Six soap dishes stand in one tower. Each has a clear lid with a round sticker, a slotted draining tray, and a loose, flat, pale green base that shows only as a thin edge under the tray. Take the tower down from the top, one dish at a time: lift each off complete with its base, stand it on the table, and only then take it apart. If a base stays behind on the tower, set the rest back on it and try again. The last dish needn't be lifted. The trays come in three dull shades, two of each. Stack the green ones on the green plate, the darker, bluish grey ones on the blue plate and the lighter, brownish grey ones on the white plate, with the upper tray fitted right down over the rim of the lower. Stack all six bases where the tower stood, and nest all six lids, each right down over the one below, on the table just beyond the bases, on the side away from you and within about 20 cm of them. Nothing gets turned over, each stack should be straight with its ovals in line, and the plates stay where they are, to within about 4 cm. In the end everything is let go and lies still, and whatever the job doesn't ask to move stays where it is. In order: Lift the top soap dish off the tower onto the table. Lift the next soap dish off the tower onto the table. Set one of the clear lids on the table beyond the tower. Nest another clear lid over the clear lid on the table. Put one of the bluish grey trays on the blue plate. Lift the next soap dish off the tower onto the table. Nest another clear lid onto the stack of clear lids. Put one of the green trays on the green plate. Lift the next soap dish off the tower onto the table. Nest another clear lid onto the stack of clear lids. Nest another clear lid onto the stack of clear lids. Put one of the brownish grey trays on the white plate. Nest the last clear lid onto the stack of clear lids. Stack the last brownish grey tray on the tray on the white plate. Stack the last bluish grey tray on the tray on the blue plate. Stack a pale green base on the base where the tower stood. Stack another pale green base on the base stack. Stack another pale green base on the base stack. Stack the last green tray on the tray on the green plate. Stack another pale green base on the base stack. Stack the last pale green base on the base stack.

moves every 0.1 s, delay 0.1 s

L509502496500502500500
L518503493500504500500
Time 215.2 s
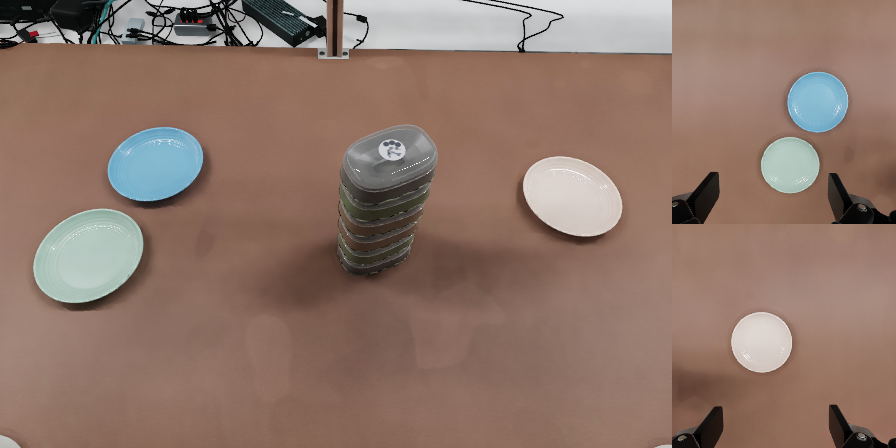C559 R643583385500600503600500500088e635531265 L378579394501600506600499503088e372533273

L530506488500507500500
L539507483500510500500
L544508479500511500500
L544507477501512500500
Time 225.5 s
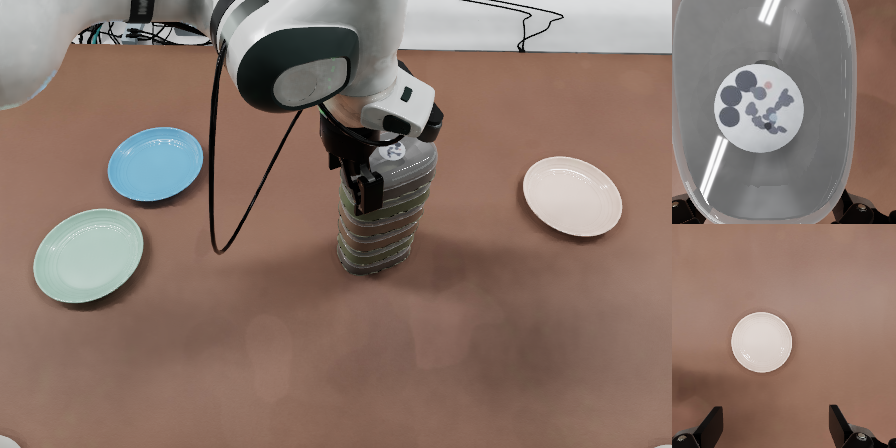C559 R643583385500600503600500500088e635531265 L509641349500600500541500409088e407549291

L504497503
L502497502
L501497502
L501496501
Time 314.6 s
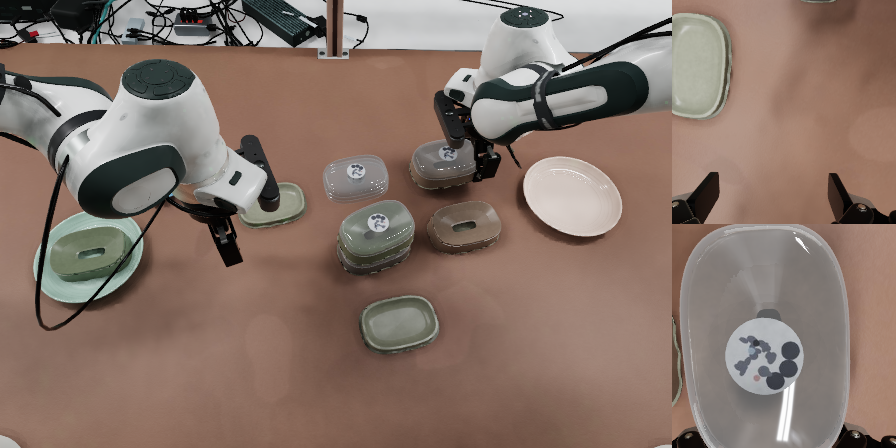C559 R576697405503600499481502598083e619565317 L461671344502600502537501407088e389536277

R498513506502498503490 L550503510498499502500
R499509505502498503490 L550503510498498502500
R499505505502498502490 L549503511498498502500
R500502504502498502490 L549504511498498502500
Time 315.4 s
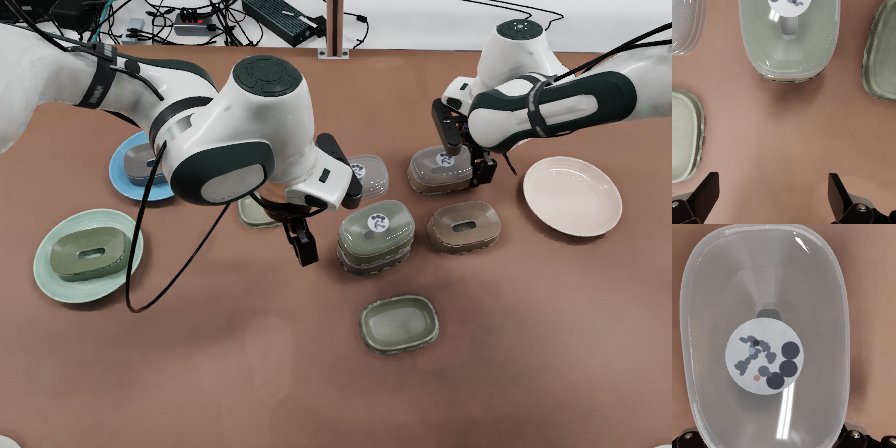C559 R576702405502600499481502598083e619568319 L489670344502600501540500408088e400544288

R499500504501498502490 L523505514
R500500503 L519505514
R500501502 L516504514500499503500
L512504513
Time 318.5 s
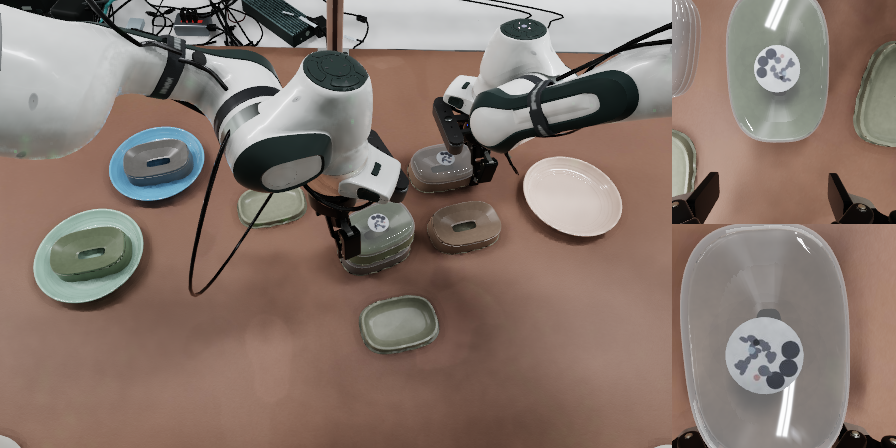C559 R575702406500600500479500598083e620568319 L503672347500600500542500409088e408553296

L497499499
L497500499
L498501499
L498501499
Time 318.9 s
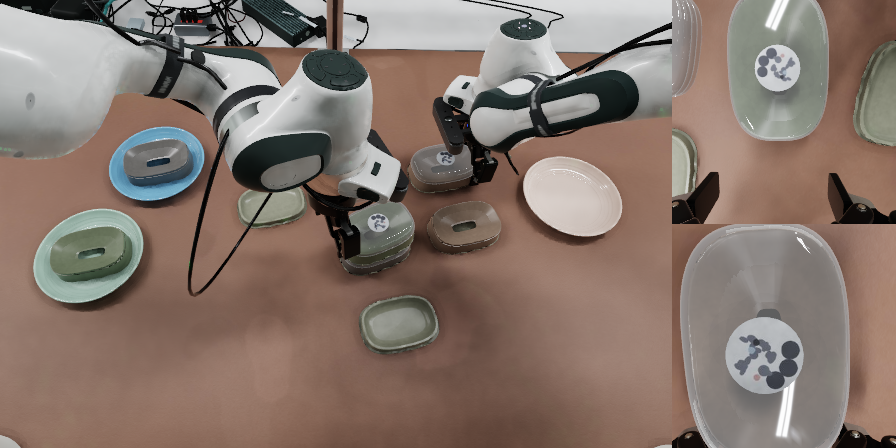C559 R576702406500600499479501598083e620568319 L503672347500600501542501409088e408553295

hold
hold
hold
hold
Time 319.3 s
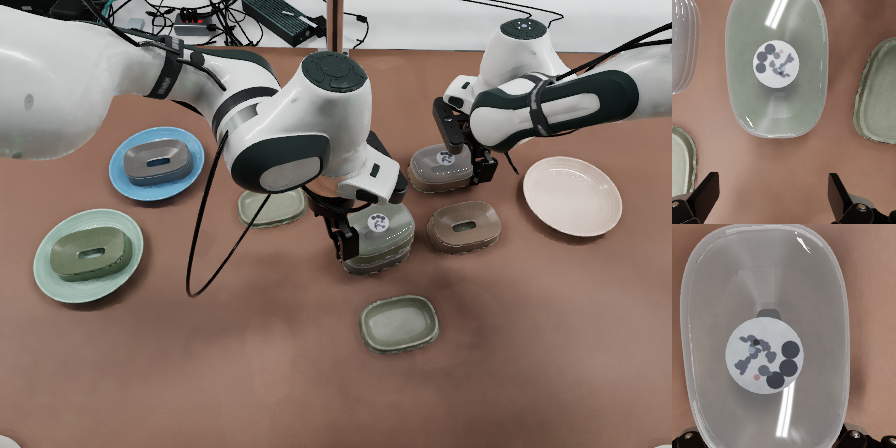C559 R576702406500600500479501598083e620568319 L502672347500600500542501409088e408552295

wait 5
R500500500500500500514 L504512501
R500500500500500500506 L506523501500499500500
R500500500500500500506 L509535502
L512546503499498499500
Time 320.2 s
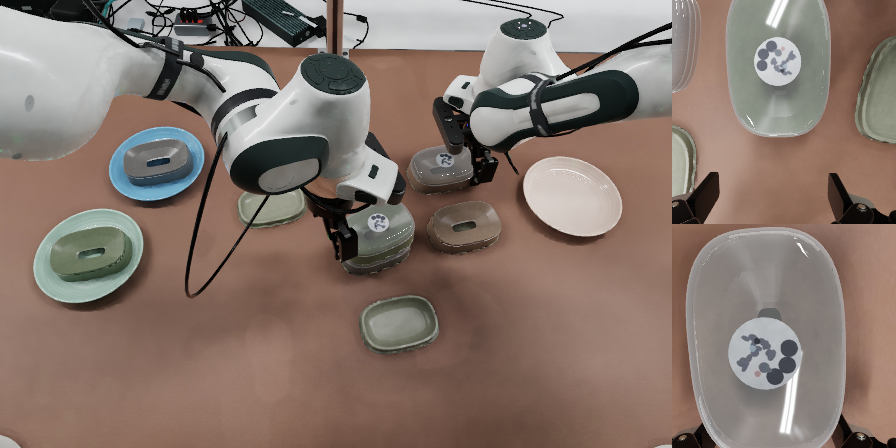C559 R575701406500600500479500598088e620568319 L502673347499600501542501409088e408553296

R504494500 L514548504
R509487500500499500500 L515547505
R505479502500498500500 L517538507
R503474502500497500500 L519528508
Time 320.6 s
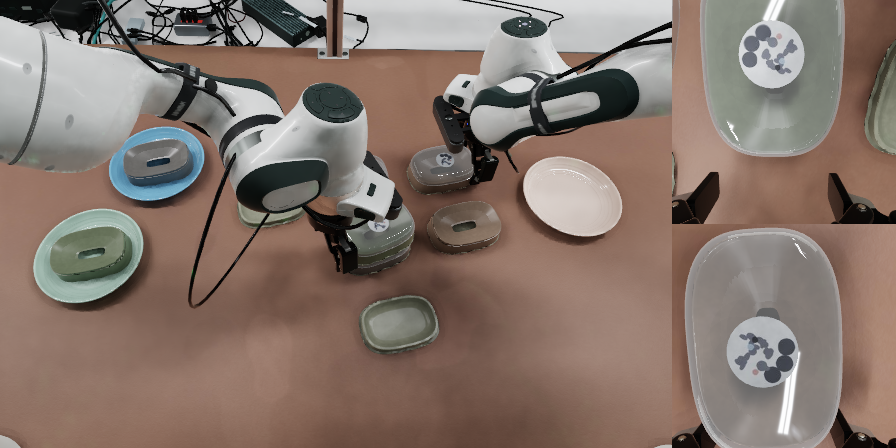C559 R576701407500600500479500598088e620568319 L502685346500600499544499410088e411557299

R501475501 L519518509
R496482497 L517512509
R493489494 L514508509
R493495493 L511507508
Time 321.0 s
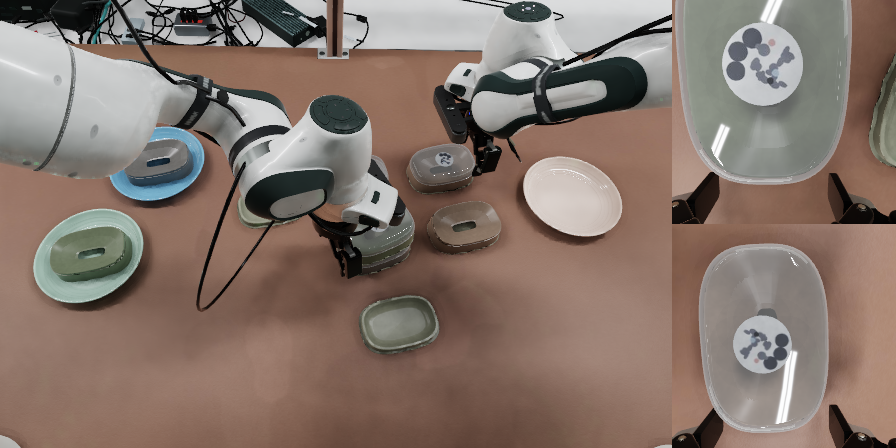C559 R575695408500600500476500597088e620566318 L504689346500600499544499410088e413561301

R497497494 L510508508
R500498495 L509508507
R502498496 L509508505
R502498496 L507507503
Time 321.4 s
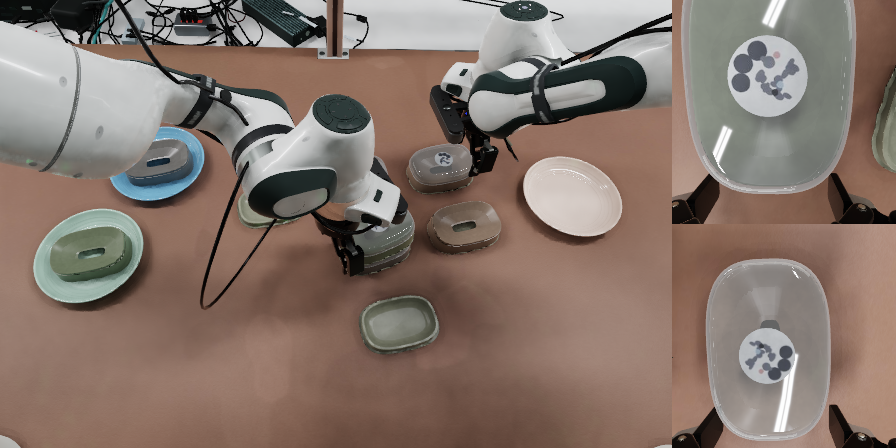C559 R573695407499600499475500597088e620566318 L505689348500600500544500410088e414562301

R502498496 L507505503
R502498496 L506502504
R502498496 L505499504
R502498496 L504497504
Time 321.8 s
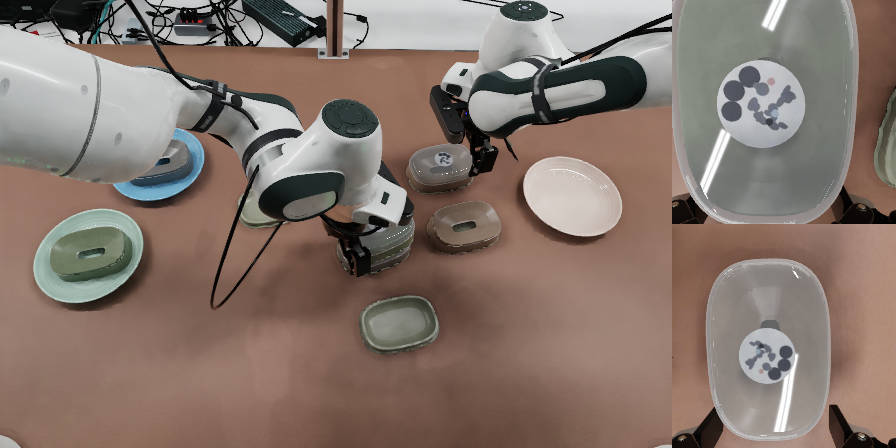C559 R573695407499600499475500597088e620566318 L508692349501600500544499410088e416565302

R502498496 L504497503
R502498497 L502496502
R502498497 L500497500
R502498499 L498497499
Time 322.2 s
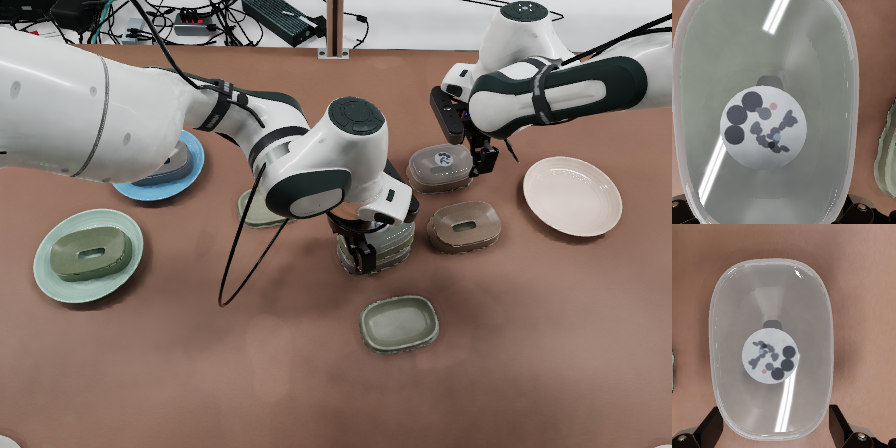C559 R573695407500600499476501597088e620566317 L511692350501600500544499410088e417566303

L496497499
L496497499
L496496499
R501501501 L496496499
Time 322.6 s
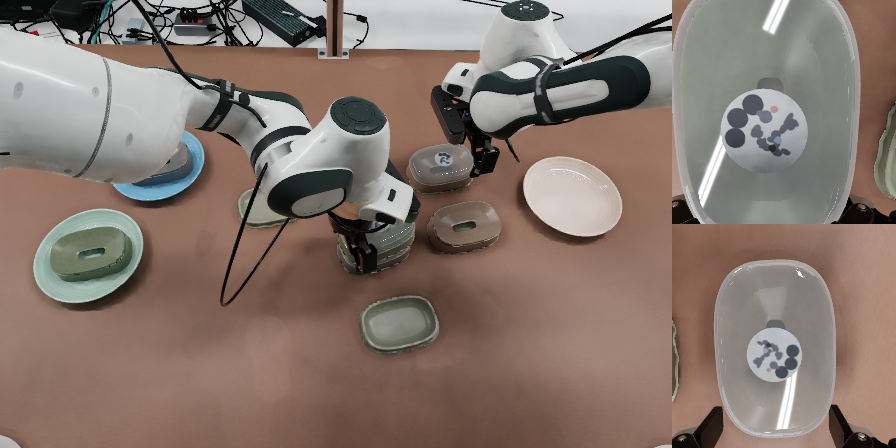C559 R573694406500600499476501597088e620565317 L511692350501600500544500410088e417567303

R501501501 L497497499
R501501502 L497497498
R501501502 L498497498
R501501502 L498497499
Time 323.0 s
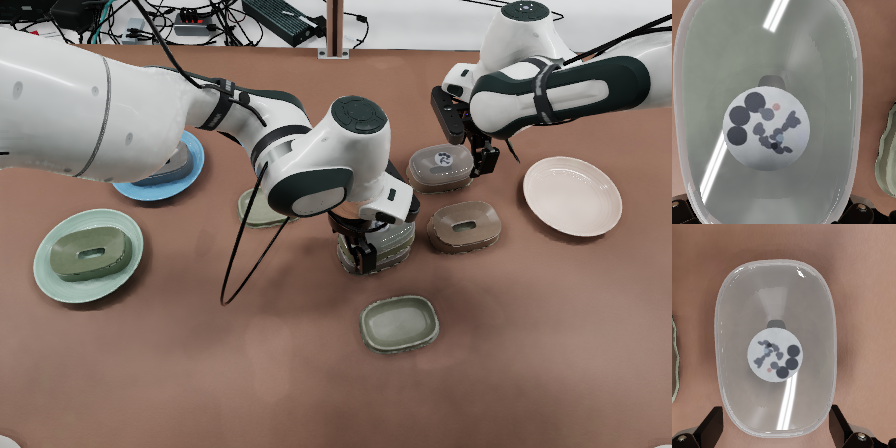C559 R573694406500600499476501597088e620565317 L510692350500600500544500410088e417566303

R500501502 L498497499
R500501502 L498497499
L498497499
L498498498
L498499498
L498500498
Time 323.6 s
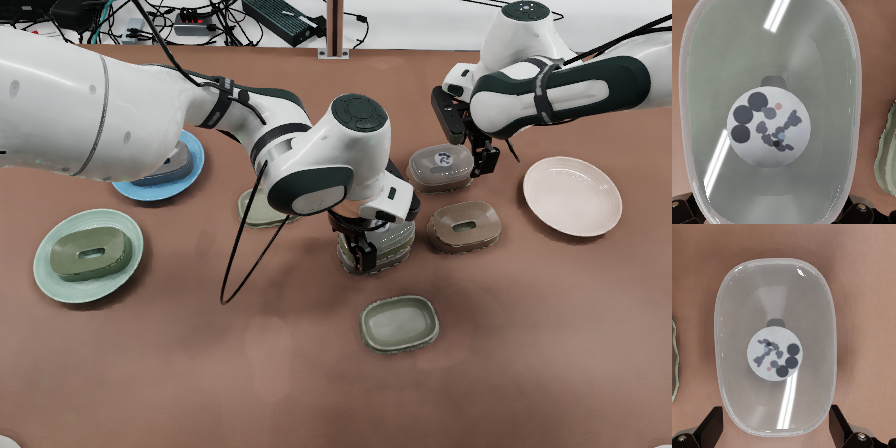C559 R573694406500600499477501597088e620565317 L510691350500600500544500410088e417566302

L498501497
L498501497
L499501498
hold
hold
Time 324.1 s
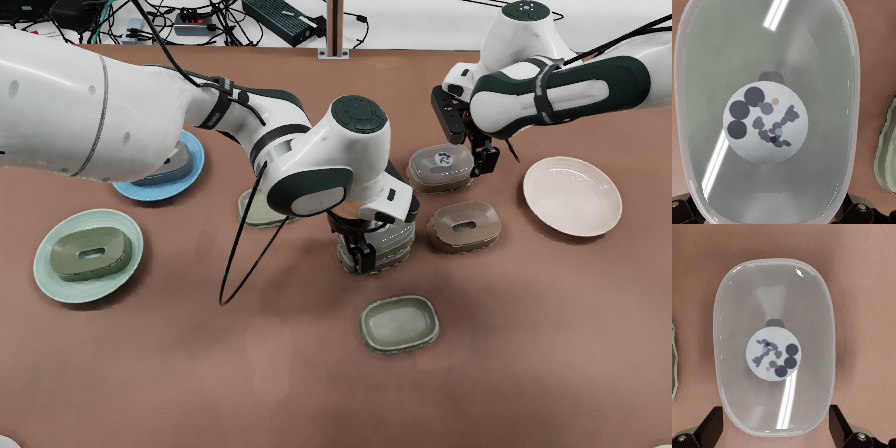C559 R573694406500600499477501597088e620565317 L510691350500600500544500410088e417566302

hold
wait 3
R500501501501499500482 L500500500500499500486
R500501501500499500482 L500500500500499500486
R500501500500499500483 L501500500500499500486
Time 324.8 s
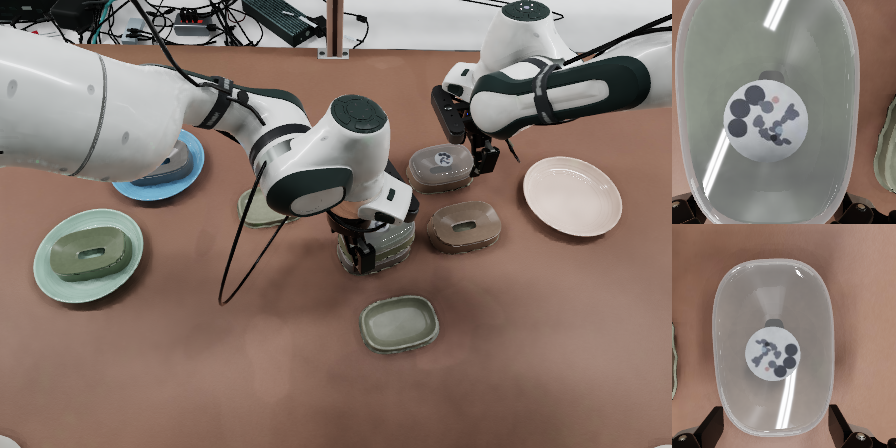C559 R573694407500600500476500597083e620565317 L510691350500600500544500410085e417566302

R501502499500500500491 L501501500500499500492
R501502499500500500491 L501500500500499500492
R501502500500500500491 L501500500500499500492
R501502499
R501501499
R500501499
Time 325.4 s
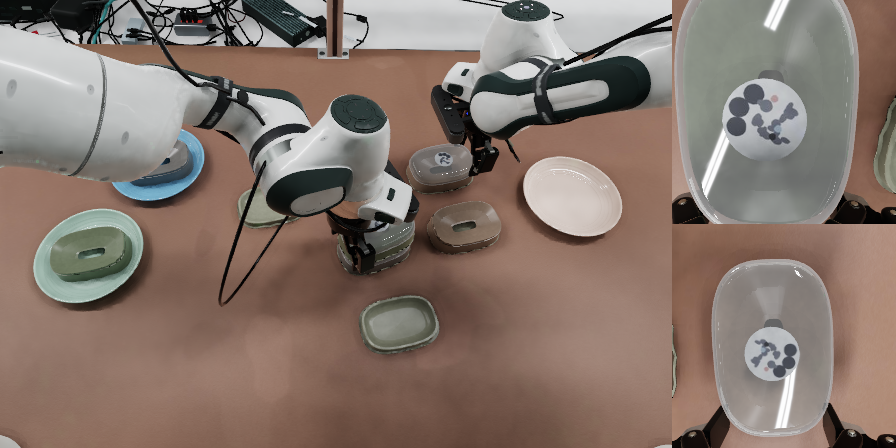C559 R573694407500600500476500597080e620565317 L510691350500600500544500410082e417566302

R501501499
R501501499
R500502499
R501493498 L500491499
R502484497 L498481498
R497473496 L489475497500501500490
R492462495 L477471495500502500490
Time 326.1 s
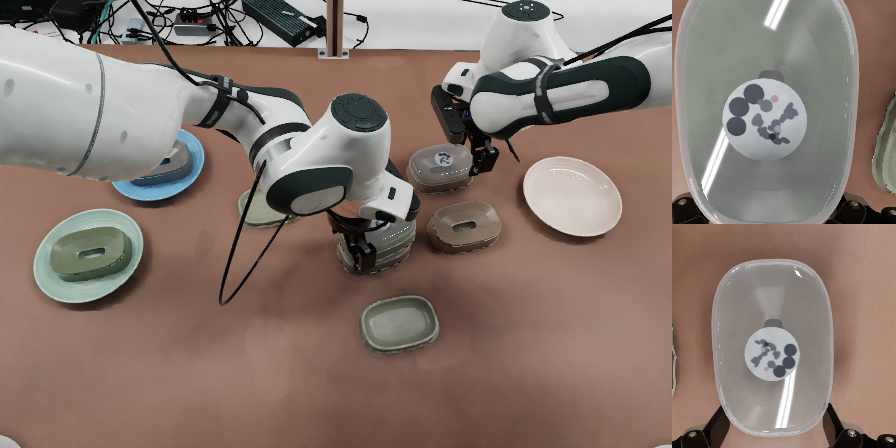C559 R573694407500600500476500597079e620565317 L510689350500600500545500410082e416565302

R480460493 L462478492499504501490
R468463489 L450487489499506501490
R460470487 L445495488499508500490
R454477488 L445500487499508499490
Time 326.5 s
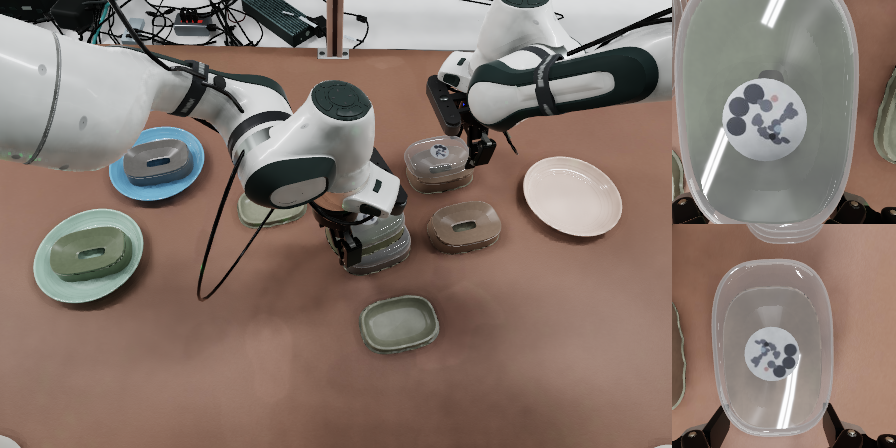C559 R568687406499600501475498597079e619562315 L502684349499600501543502410082e411558299

R452482490 L446501487499509499490
R452485493 L448501487499509499490
R452488495 L450500487499509499490
R452491497 L451500488499509498490
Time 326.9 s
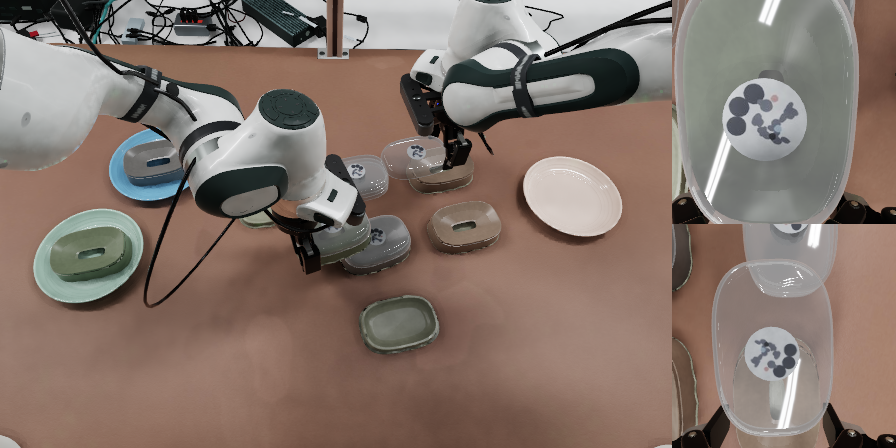C559 R555683403500600501475498597079e614562313 L486686347498600501537501407082e403551297

R452495498 L452502489499509498490
R452496499 L453504489500509498490
R451498499 L459513491500509498490
R451499499 L466520491500509498490
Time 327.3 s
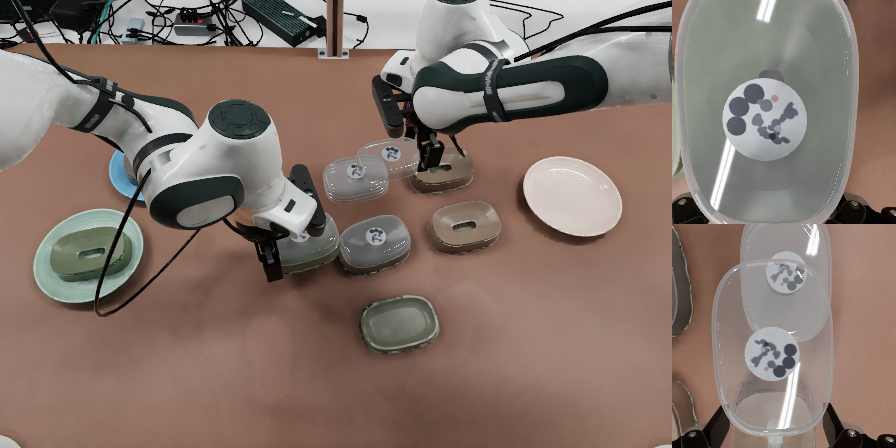C559 R542683400499600501475499597079e609566313 L472689344499600500531500405082e397547294

R455502500 L477524494500508498490
R460505500 L485525498501507499490
R472504502 L493518502502506499490
R483507503 L499517504501505499490
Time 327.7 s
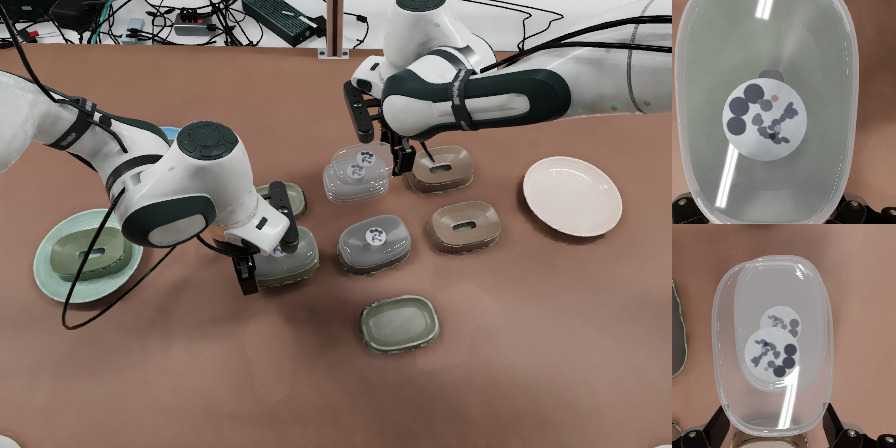C559 R530685399499600501475499597079e603571315 L463695341499600499527499404082e395546295

R491508504 L503517505501504499490
R495505504 L504514505501504499490
R496504503 L504514505501503499490
R496503502 L504513504501503499490
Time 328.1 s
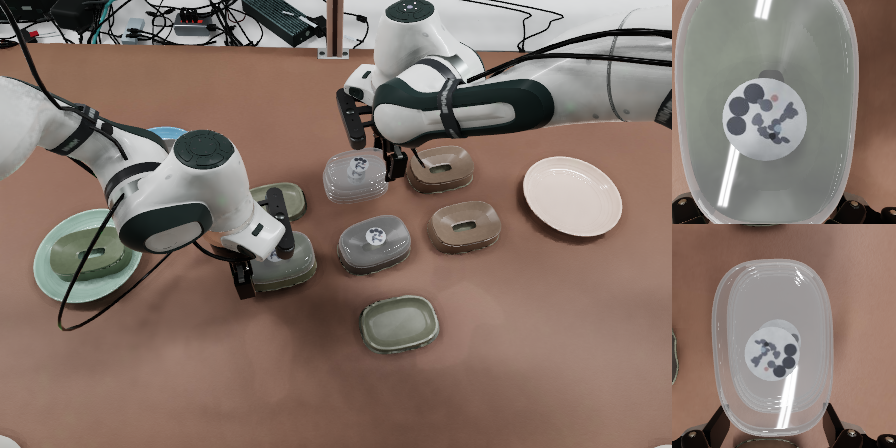C559 R528689399500600500475500597079e601575316 L462698341500600499525499403082e396547296

R496500502 L505511505502503500490
R495497503 L505508505502503500490
R495495504 L505506505
R495495504 L506504505
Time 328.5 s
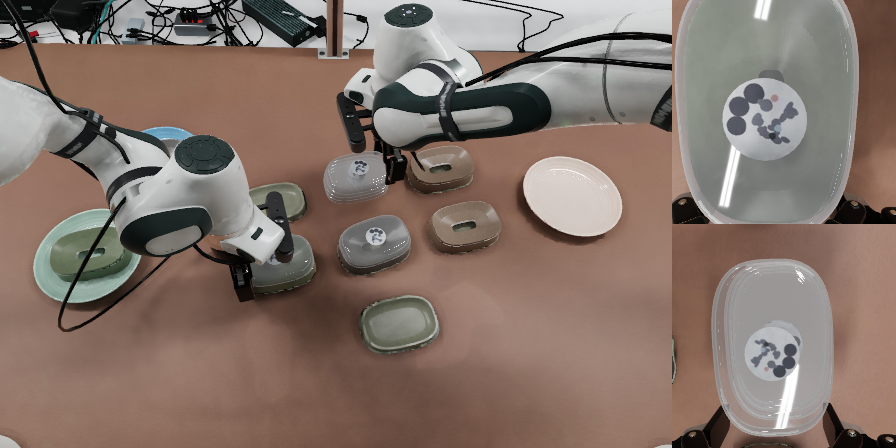C559 R529691398500600500475500597079e601576316 L462700340499600499524499403082e396548297

R495495504 L506504506
R495495504 L505504506
R495495503 L505504505
R496499503 L505503504
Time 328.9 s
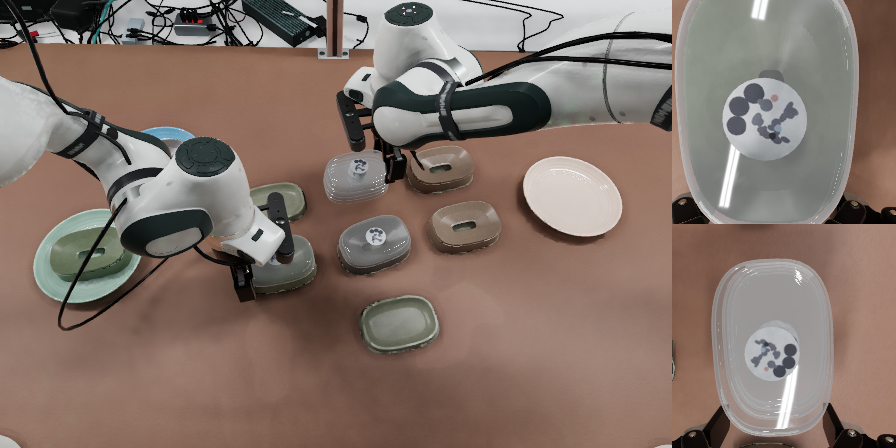C559 R528691399500600500476500597079e601576316 L462701341500600500523500403082e397548297

R497504501 L504502504
R498507500 L503501503
R500510499 L502500503
R501510499 L500500501
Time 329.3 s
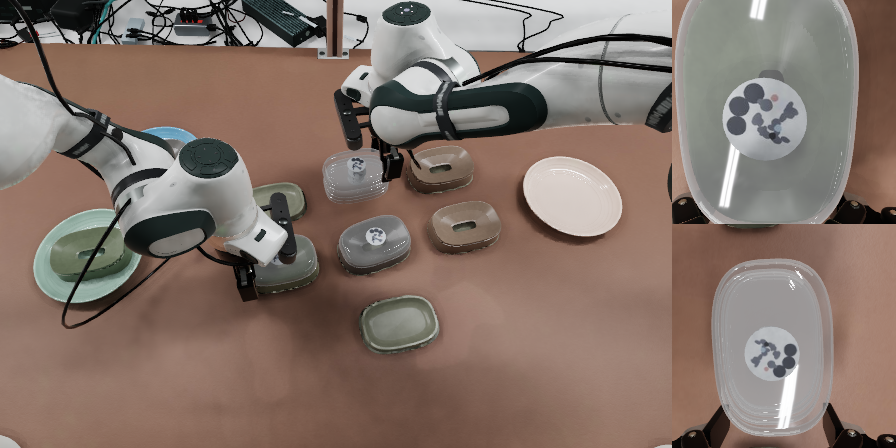C559 R527691400499600500476499597079e600577317 L463701342500600500523500403082e398549298

R502507499
R501504500
R502504500
R502504500
R502504500
R502504500
R502504500
R501504500
R501504500
R501504500
R501504500
R501504500
R501504500
R501504500
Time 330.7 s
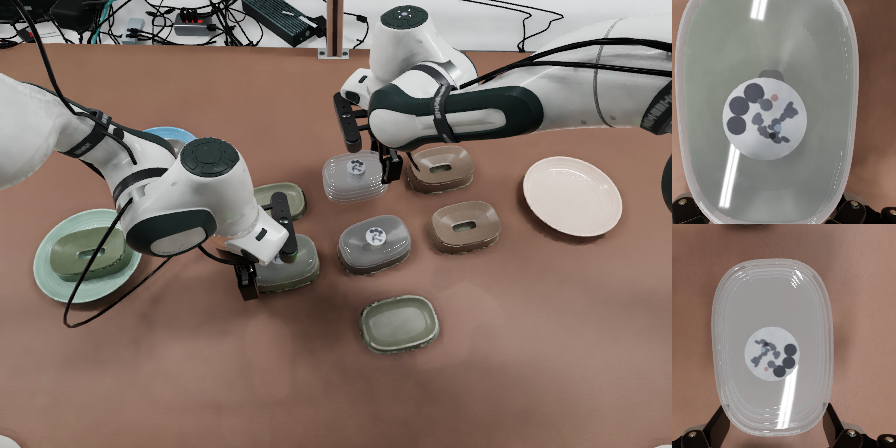C559 R527692400500600500476500597079e600578317 L464702342500600500523500403082e398549298

R501504500
R501503500500500499514 L499499499500500500514
R501503500500500499509 L499499500500500500507
R501503499500500499509 L499499500500500500507
R501502499
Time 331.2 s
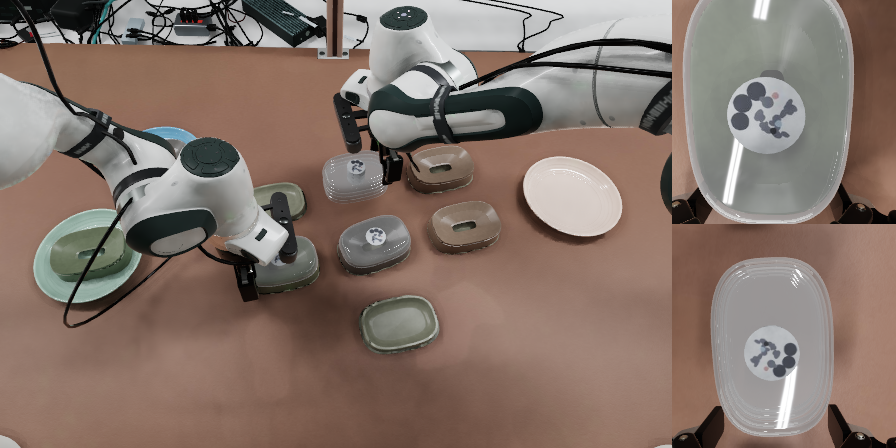C559 R527693400500600500476500597087e600578317 L463702342500600500523500403088e398549298

hold
R499495501
R499493501
R499495499
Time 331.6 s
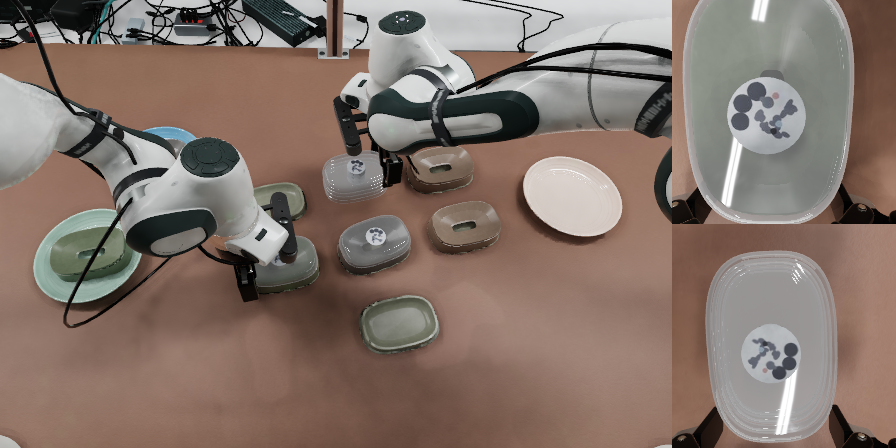C559 R527694400501600500476500597088e599579317 L463702342500600500523500403088e398549298

R500496498
R501498497
R502498497
R502498497
R502498497
R510493498 L496492498
R518489498 L492485496
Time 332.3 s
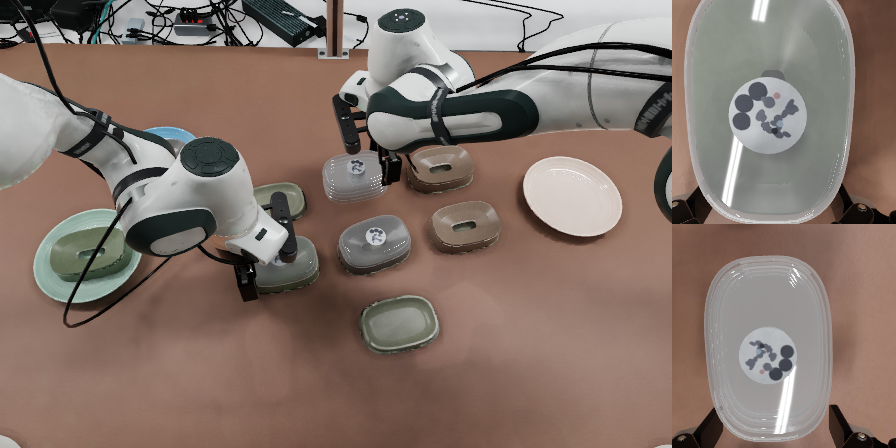C559 R527694400500600501476499597088e599579317 L463701342500600500523500403088e397549298

R525479497 L496478497
R530471495 L500472499
R537473488 L508478499
R542478480 L514487499
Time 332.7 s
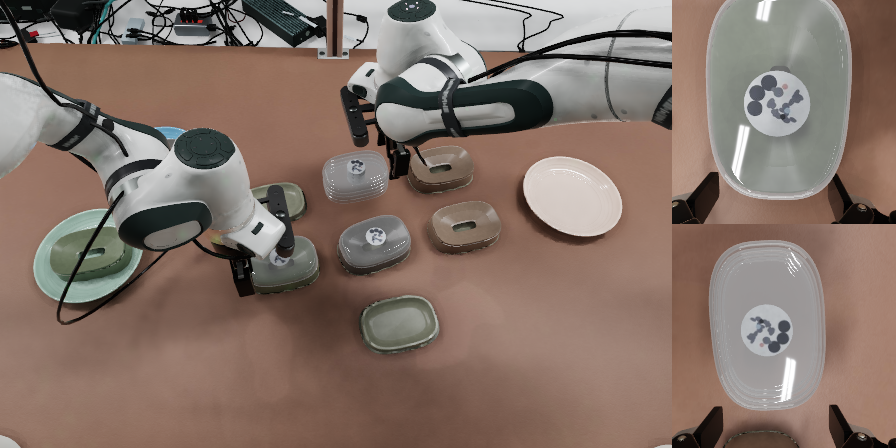C559 R532689402501600502478499598088e602574316 L462696343499600502524502403088e395547296

R545486473498497501500 L513496498
R545493470498497503500 L511501497497501498500
R544497469498496503500 L509503498497500498500
R543499469499496504500 L509503499497500498500
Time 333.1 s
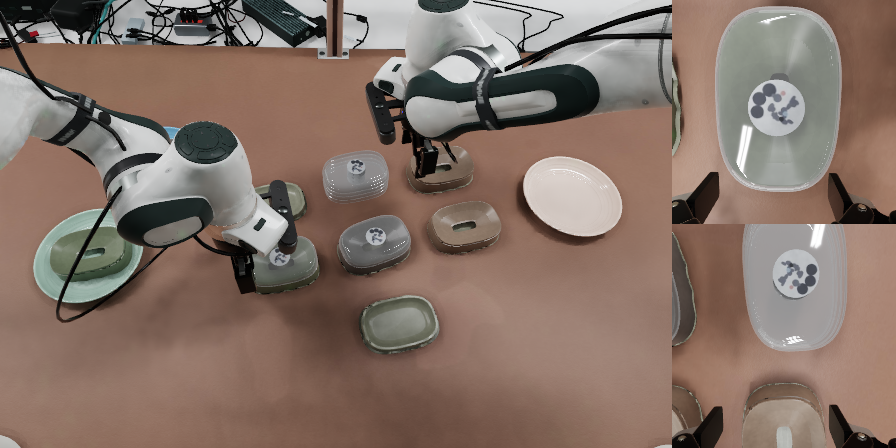C559 R544684397504600501478500598088e608564312 L463693343499600503523503403088e395545294

R542499469499497504500 L509503499497501499500
R541499469499497504500 L509503499497501499500
R541499469499497504500 L508503500
R540499470499497505500 L508504500
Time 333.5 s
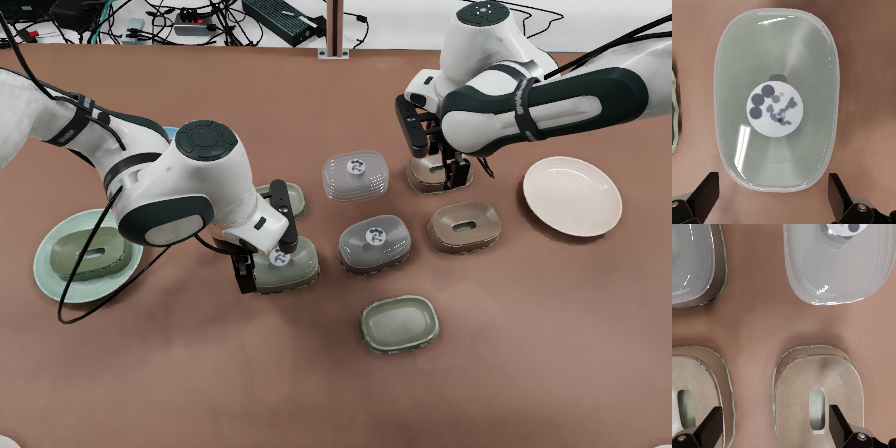C559 R558685391504600500477501597088e615556308 L464693342499600501523501403088e395545294

R539500471500497505500 L506505500
R539500471500497505500 L504505500
R537501471500498505500 L502504500
R534501473499498505500
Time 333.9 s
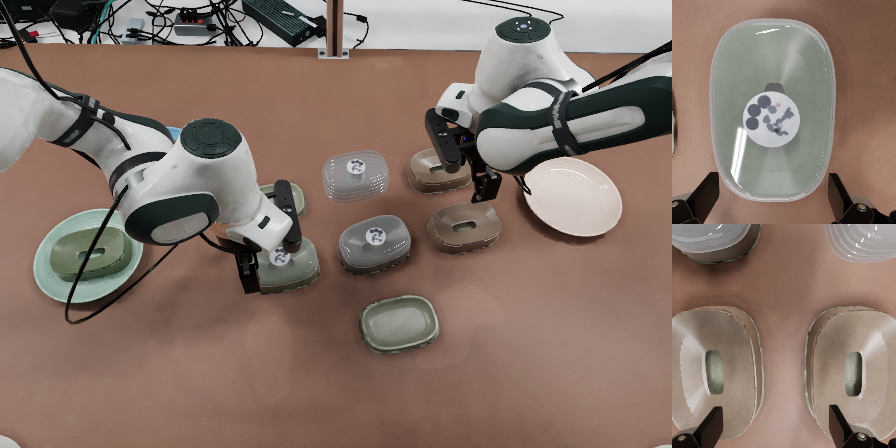C559 R571686384504600500475501597088e620550304 L466694342500600500522500403088e396546295

R525500478499498505500
R519499481500498505500 L499498501
R514499485500498505500 L498498501
R512499486500498505500 L498498501
